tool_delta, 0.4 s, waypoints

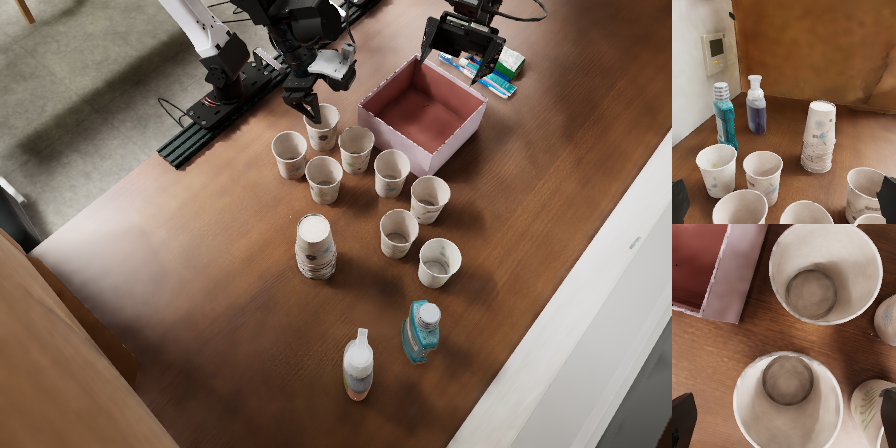R -20 742 646, 37 91 -18, -41 -1 -91, 85. L 190 621 616, -46 1 -89, -89 -2 46, 92. Camera 871, 0 89 46, 100 0 0

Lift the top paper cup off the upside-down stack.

R526548471492516510501 L500500500500500500501
